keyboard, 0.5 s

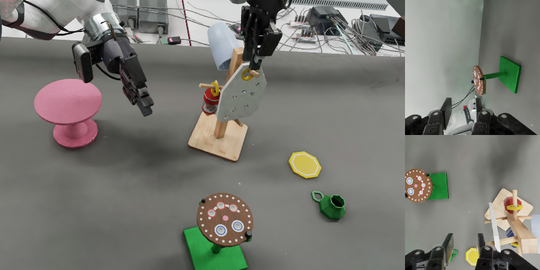R 163 405 568, 2 99 -16, -26 15 95, 34. L -47 519 513, 54 30 -79, -11 95 29, 34. Camera 787, 11 75 65, 99 -14 0

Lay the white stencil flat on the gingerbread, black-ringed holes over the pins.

R> a5 f29 w15 i4 q4 l3 L> x1
